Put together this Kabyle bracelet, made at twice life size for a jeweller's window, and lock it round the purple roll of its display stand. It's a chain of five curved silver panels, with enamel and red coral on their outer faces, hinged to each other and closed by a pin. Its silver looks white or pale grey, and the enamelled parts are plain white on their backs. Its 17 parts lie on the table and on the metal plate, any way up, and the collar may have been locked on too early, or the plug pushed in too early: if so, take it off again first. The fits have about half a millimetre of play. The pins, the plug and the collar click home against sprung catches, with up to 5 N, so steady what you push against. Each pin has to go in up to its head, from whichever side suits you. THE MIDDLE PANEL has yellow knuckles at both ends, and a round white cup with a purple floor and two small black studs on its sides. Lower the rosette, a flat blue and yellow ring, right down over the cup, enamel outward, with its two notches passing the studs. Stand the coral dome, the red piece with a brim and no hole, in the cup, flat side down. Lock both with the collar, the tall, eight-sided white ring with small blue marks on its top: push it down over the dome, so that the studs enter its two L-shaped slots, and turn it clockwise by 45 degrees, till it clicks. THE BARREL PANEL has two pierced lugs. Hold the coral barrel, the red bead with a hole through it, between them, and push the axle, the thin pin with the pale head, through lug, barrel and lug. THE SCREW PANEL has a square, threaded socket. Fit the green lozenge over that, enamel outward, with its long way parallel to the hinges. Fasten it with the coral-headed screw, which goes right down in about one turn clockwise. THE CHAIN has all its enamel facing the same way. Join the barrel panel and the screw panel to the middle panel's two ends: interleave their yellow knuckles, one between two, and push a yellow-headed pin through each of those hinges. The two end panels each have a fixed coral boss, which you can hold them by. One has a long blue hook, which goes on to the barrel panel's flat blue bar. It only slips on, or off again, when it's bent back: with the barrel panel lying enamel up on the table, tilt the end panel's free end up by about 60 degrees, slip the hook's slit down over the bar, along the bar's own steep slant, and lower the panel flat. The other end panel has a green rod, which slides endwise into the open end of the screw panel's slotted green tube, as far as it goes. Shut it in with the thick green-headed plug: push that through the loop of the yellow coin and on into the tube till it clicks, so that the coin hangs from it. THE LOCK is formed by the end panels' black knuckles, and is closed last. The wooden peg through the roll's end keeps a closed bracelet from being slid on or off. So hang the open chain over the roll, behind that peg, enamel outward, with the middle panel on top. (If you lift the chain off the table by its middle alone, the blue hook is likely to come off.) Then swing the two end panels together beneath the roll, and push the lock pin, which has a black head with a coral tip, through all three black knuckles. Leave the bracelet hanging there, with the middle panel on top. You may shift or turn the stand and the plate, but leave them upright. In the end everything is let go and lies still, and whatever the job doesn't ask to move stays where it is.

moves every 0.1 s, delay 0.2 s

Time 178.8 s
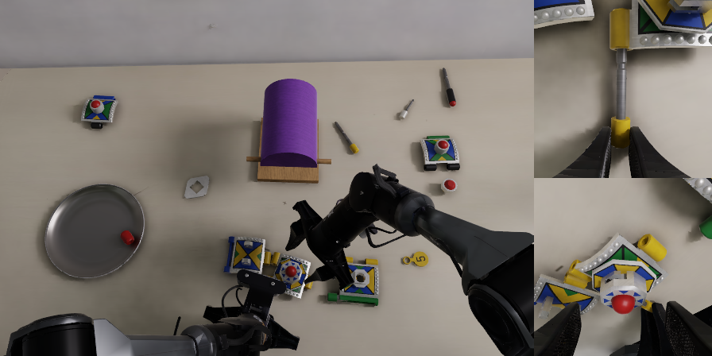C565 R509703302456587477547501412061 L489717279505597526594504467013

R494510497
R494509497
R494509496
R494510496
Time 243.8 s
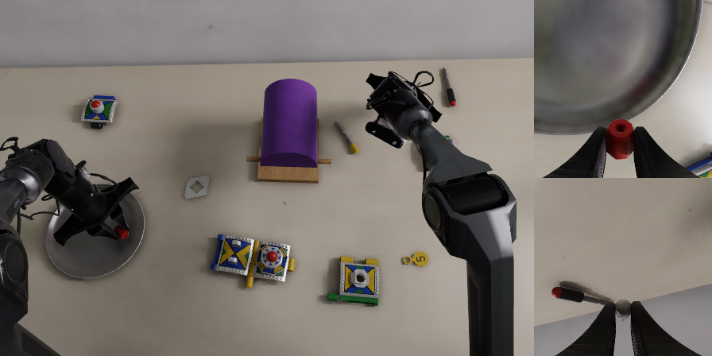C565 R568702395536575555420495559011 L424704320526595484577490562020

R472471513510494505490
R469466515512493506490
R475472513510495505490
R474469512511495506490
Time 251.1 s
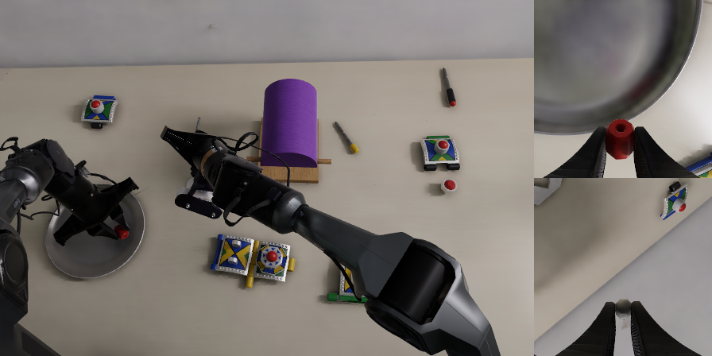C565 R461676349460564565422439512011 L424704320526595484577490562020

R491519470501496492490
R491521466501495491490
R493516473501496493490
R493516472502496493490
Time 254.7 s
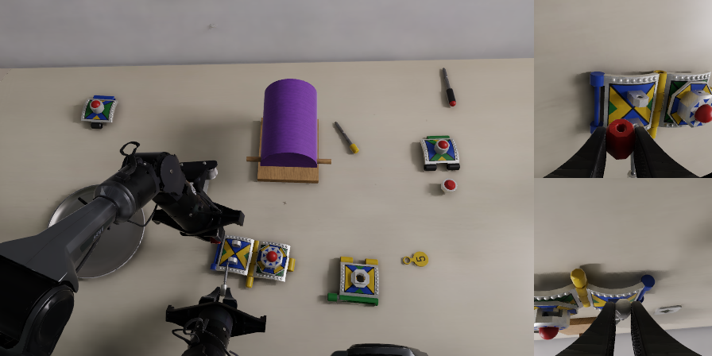C565 R474705290502575566401494510011 L473698314529595490594470483019

L514503491502505498490
L508507494501503498490
L504510496
L503511497
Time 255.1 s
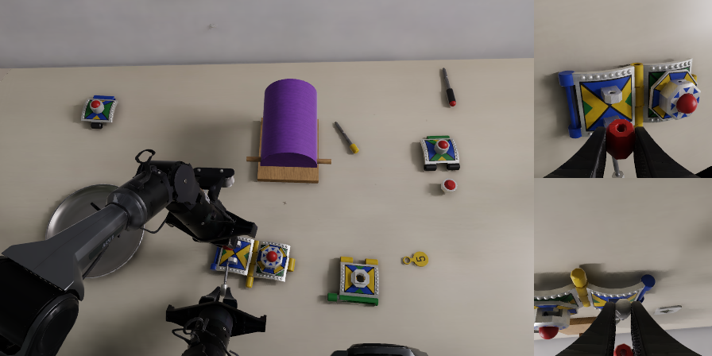C565 R474705290502575566401495510011 L477698311530595490592469476019

L503513497
L503514496
L502516496
L502514495
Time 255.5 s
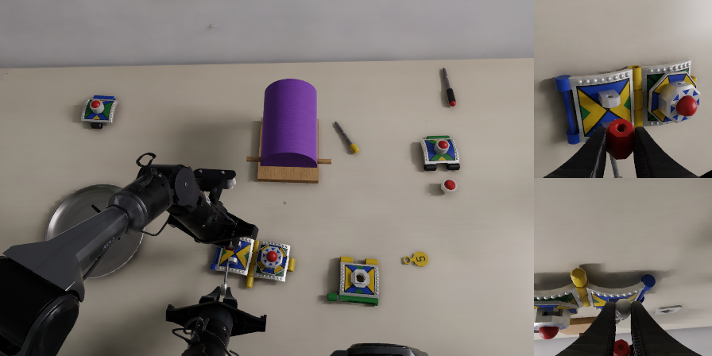C565 R474705290502575566401495510011 L478700312531595491591468475019

L502511495
L502509496
L501508496
L501508496
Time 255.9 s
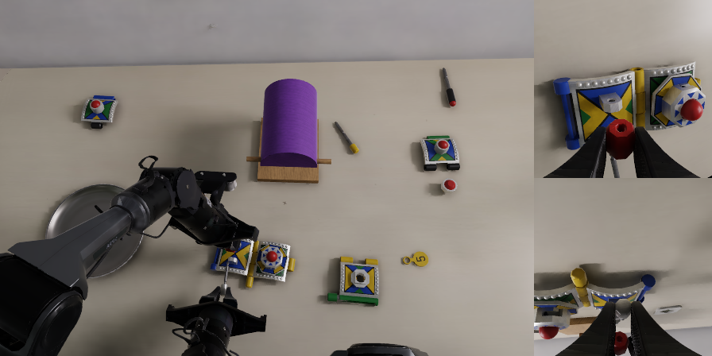C565 R474705290502575566401495510011 L478701311531595491591468475019

L501508496
L501506496
L501504497
L501502499
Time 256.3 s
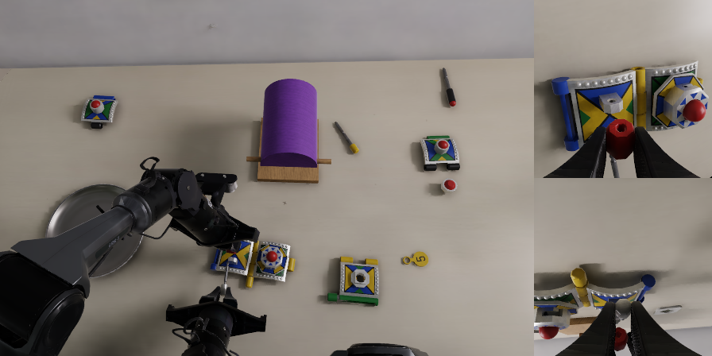C565 R474705290502575566401495510011 L478703311531595490591468475019

hold
hold
hold
hold
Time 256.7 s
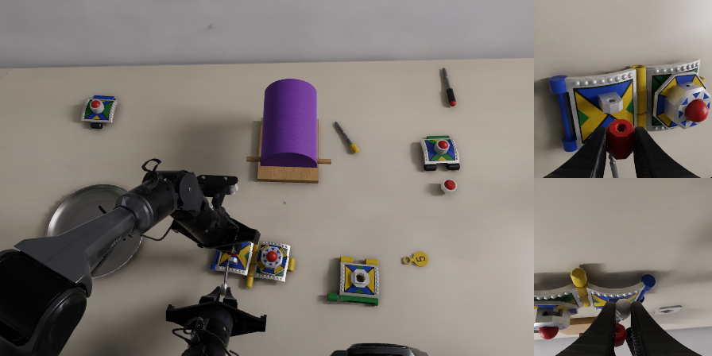C565 R474705290502575566401495510011 L478703310531595490591468475019

L500501500
L501503500500501500490
L501505500
L501506500500502500490
L501504499
L500503497
L499501496
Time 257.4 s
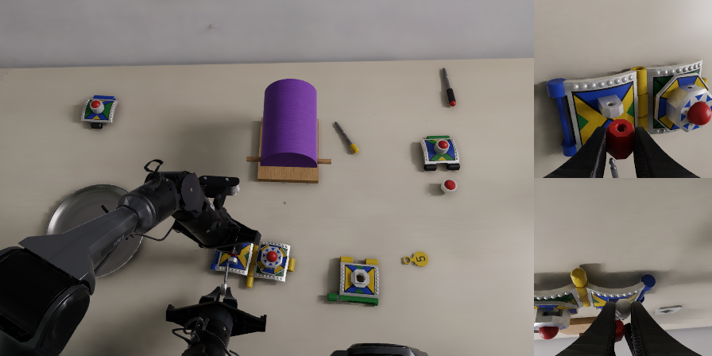C565 R474705290502575566401495510011 L479705310531595489591468474019

L499501495
L499501497492500501490
L500501497484500503490
L500503499481500503490
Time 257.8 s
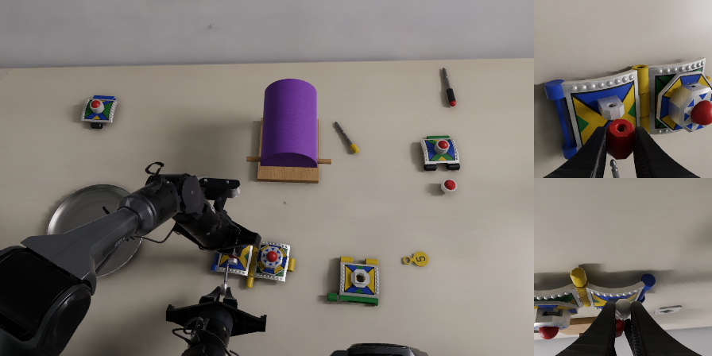C565 R474705290502575566401495510011 L479706310531595489591468474019

L499505499481500504490
L497507500488500503490
L497507501493500502490
L497506502
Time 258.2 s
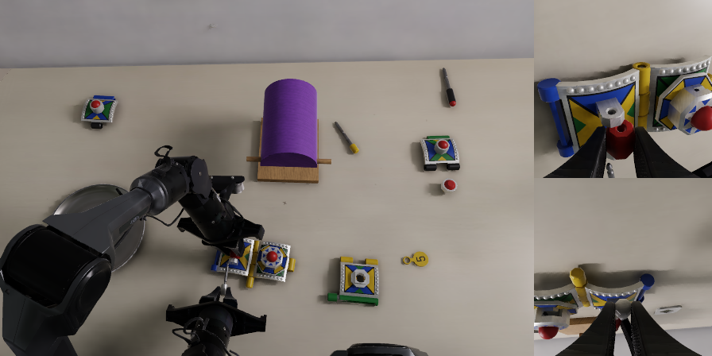C565 R474705290502575566401495510011 L480707310528592471592466480019

L497505502
L497505502
L500500500500500500490
hold
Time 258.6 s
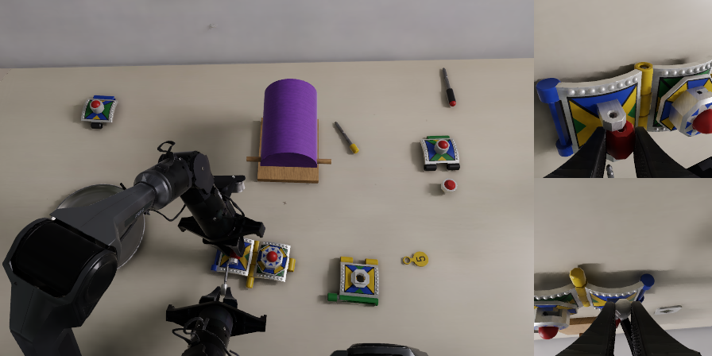C565 R474705290502575566401495510011 L480707310528591470592465481019

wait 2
L499498500
L500495500
L500492500
L499489500
L499488500506500499490
L498487500513500499490
L497488500518500498490
L497490501520500498490
L497493502514500499490
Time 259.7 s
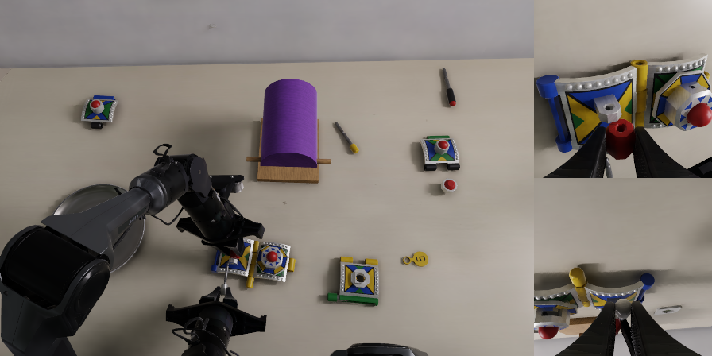C565 R474705290502575566401495510011 L480705310530593479592466479019

L498494502508501500490
L499495502504501500490
L499496502
L498496501
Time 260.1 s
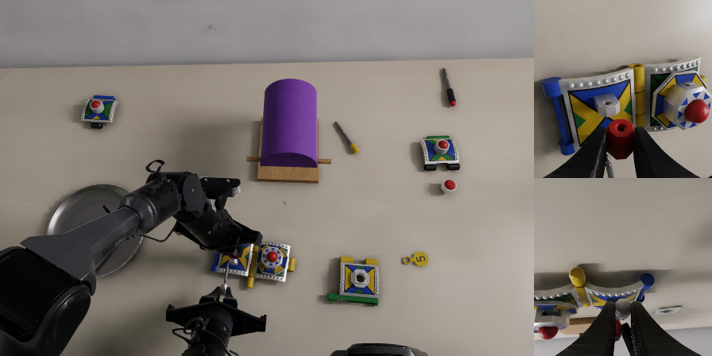C565 R474705290502575566401495510011 L479704309531594488591467476019

L498495501
L499496501
L499498501
hold
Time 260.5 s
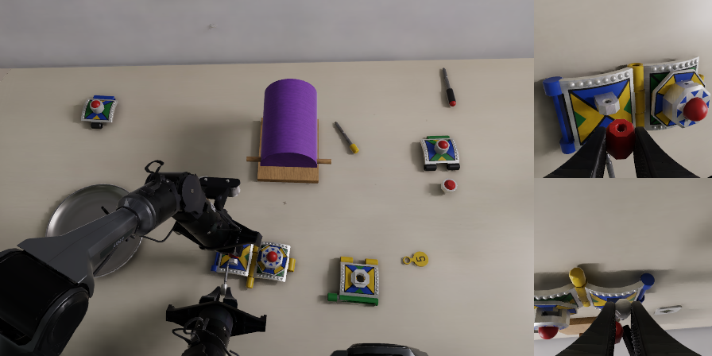C565 R474705290502575566401495510011 L479703310531595489591468475019

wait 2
L500501501501499500490
L500503501501498500490
L500505502501497499490
L501505502501497499490
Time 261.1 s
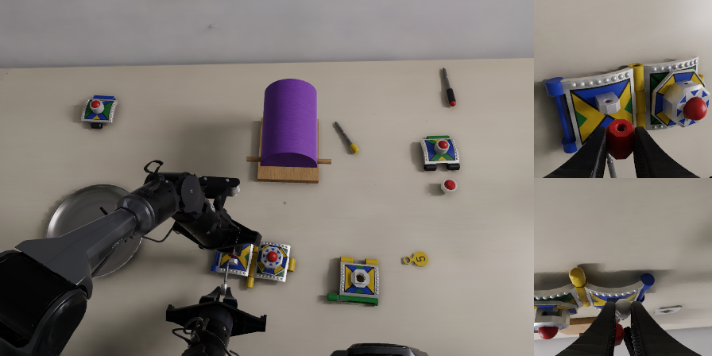C565 R474705290502575566401495510011 L479704310531595490591468475019

L501504500
L501502498
L501501495
L502500494
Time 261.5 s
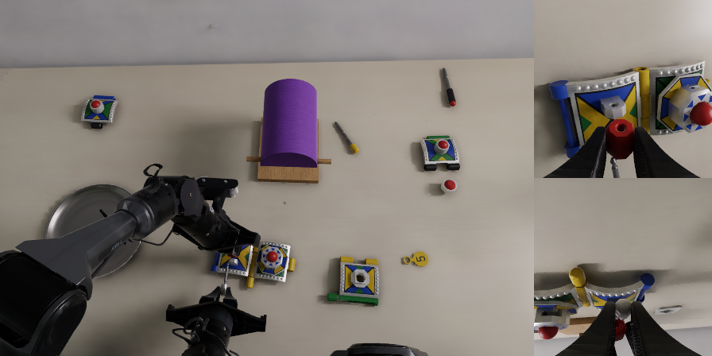C565 R474705290502575566401495510011 L478705310530595492592469475019

L503501496492498500490
L503503497483499502490
L503505499480499502490
L501507499480498503490
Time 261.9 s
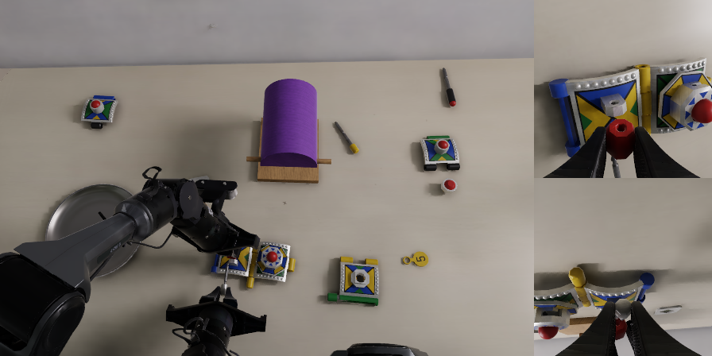C565 R474705290502575566401495510011 L479705309530595488592468476019

L500509500486498502490
L500509501491499501490
L500509501495499501490
L500506501497499500490
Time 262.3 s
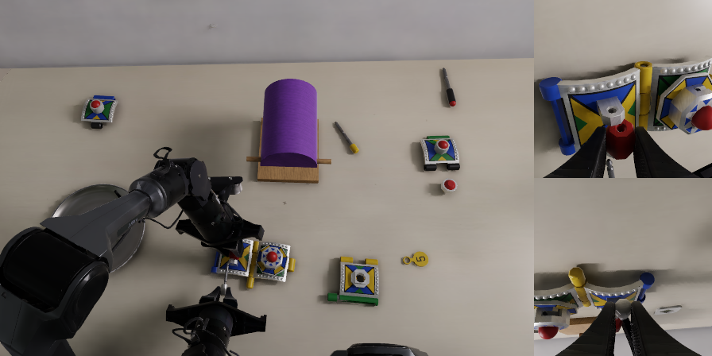C565 R474705290502575566401495510011 L479707310528592474593467482019

L500506501
L500505501
L500505501
L500505501
L500505501
L500504501
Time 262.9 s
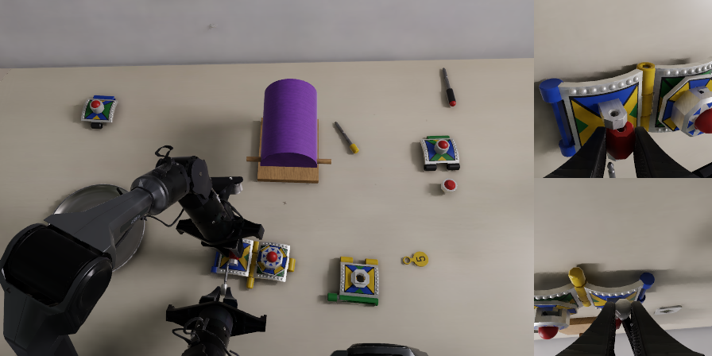C565 R474705290502575566401495510011 L479707310528592473593467483019

L500504501
L500503501
L500503500
L500502500
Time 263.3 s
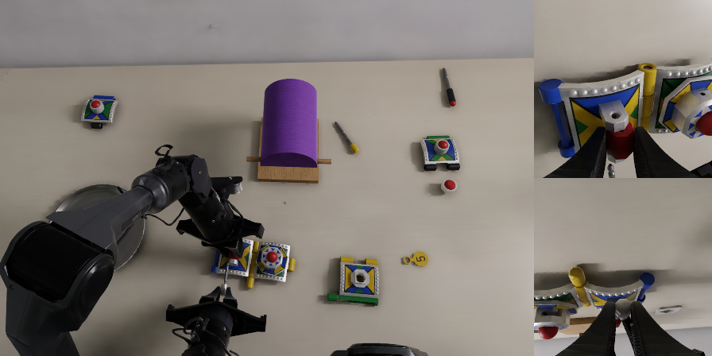C565 R474705290502575566401495510011 L479708310528592472593466484019

L500502500
R500501496 L499501499
R499501493 L498500499500499501490
R500504493503501498490 L498499499
R502506494505502497490 L497498499
R501505495505502498490 L497498499500498501490
R501505497506503498490 L497499499
R498503497507502498490 L498501500
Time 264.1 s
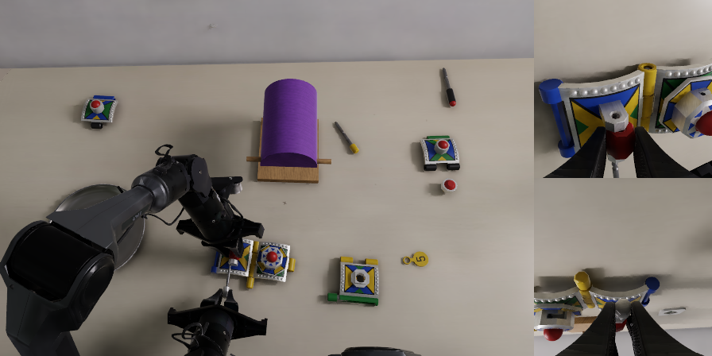C565 R476707289507573568401499512011 L479708310528592472593466484019

R497501497507501498490 L498501499
R496499497505500499490 L498502499
R495497498 L499503498
R495496498 L499502499
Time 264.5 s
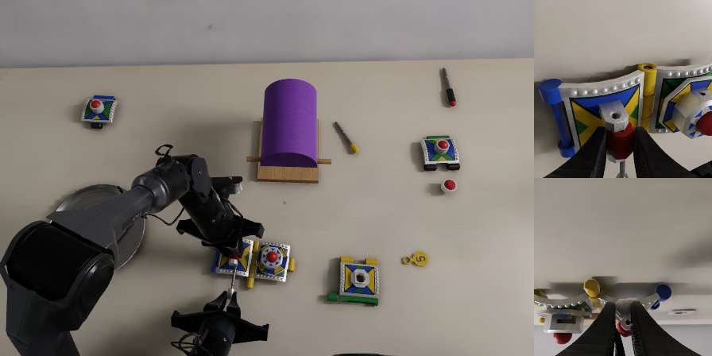C565 R477709289512569571401502514011 L479708310528592472593466484019

R495496498 L499502499
R495496498 L499502499
R496497498 L499502499
R498498499 L499502499
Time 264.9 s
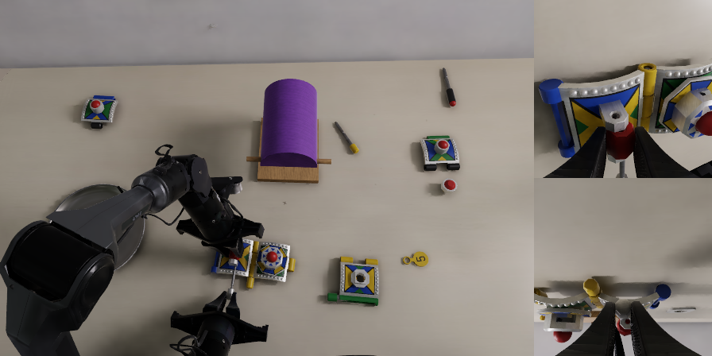C565 R476709289511568572401501514011 L479708310528592472593466484019

L498502499
L499501499
hold
hold
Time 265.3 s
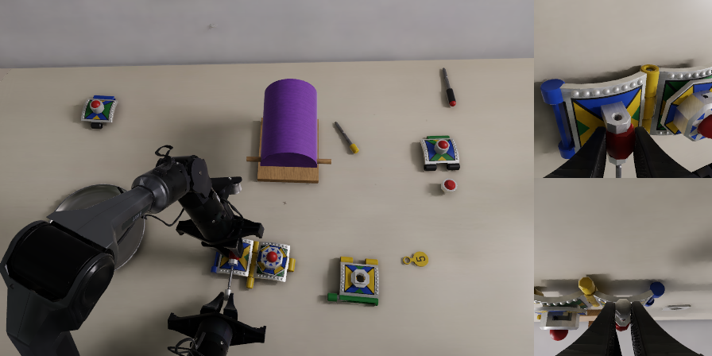C565 R475708289510568572401500513011 L479708310528592472593467485019

hold
L499500499500500504490
L499499500501500508490
L499499500502500512490
L500498502503501514490
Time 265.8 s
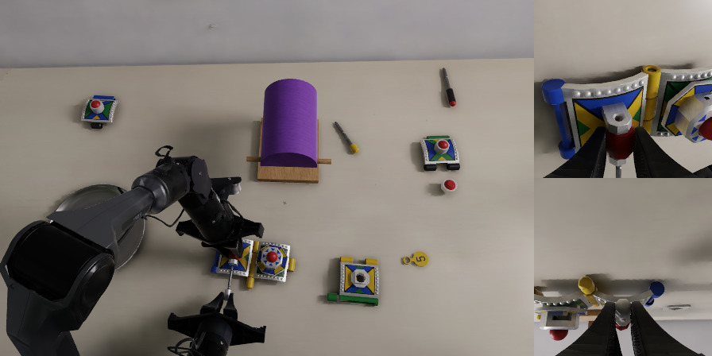C565 R475708289510568572401500513011 L479709310526593473594469487019

L500498502502501510490
L501499502501501505490
L501499502
L501498502
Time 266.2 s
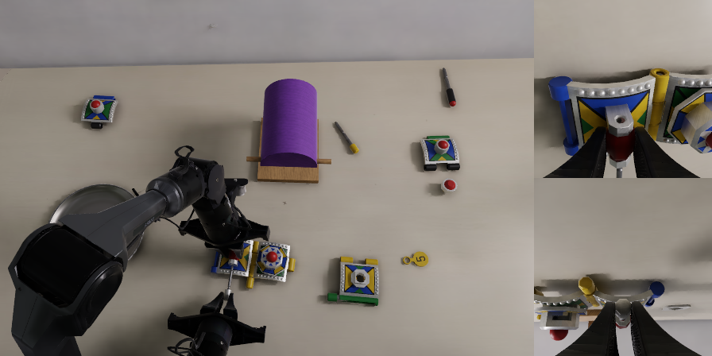C565 R475708289510568572401500513011 L479709310516596475597481486019

L501498502
L501498502
L501498502
L501498502
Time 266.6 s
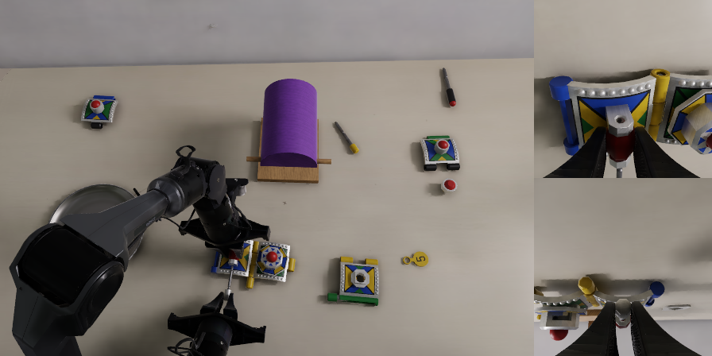C565 R475708289510568572401500513011 L479709310515596475597481486019

hold
hold
hold
hold
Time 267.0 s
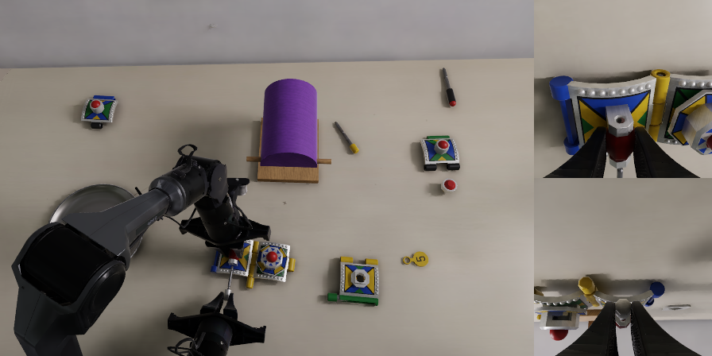C565 R475708289510568572401500513011 L479709310514596475597481485019

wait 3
R500499501500501500490
R499499502499501501490
R500499502
hold
R501500503
R501499505
R501500505
R501500506
R501500506
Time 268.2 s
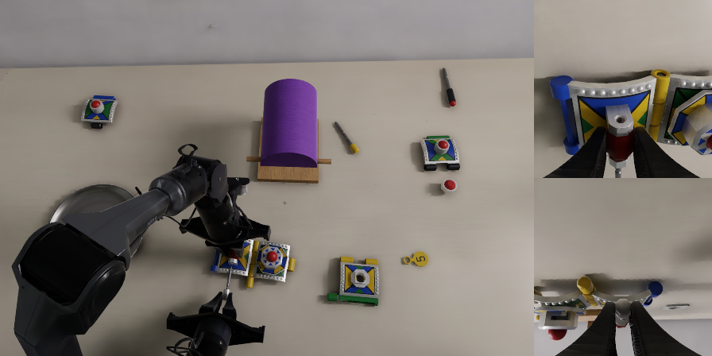C565 R475708289510568572401500514011 L479709310514596475597482485019

R501501506
R500501506
R500500506
R500500505
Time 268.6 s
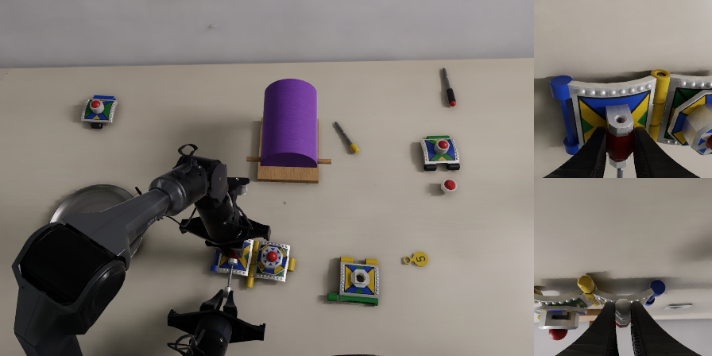C565 R475708290510568572401500515011 L479709310514596475597482485019

R500500504
R499500503
R499501504
R499500503
R499500503
R499501503
R499501503
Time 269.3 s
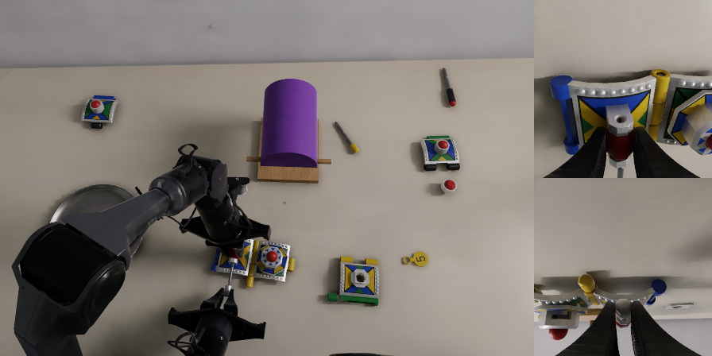C565 R475708291511568572401500515011 L479709310515596475597481485019

R498501502
R498501501 L499501498
L499501498
L499501498
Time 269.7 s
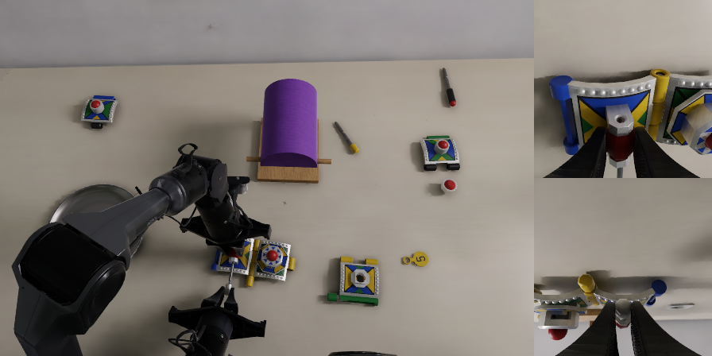C565 R475708291511569572401500515011 L479709311515596476597481485019

R499500499 L499501498
R499500498 L499501498
R499501499 L499501498
R499501499 L499501498
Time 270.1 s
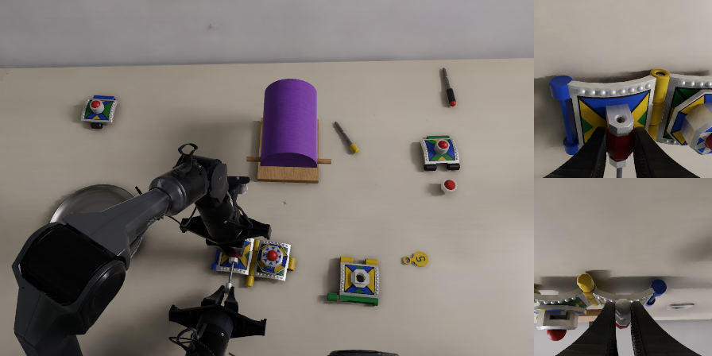C565 R475708292510569572401500514011 L479709311515596476597481485019

hold
hold
hold
hold
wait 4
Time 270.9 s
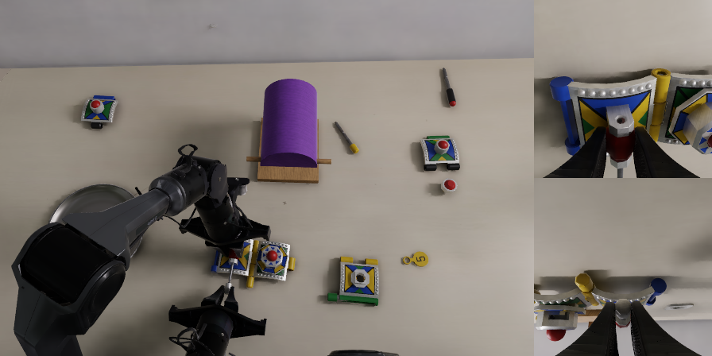C565 R475708292510569572401500514011 L479709310514596475597482485019

hold
R500500500 L500499500501499507490
R501499500500499501490 L499499500501499515490
R501499501 L500499500500499506490
L500500501499500494490
R500499502 L501501501498501484490
R500499502 L502501501498501480490
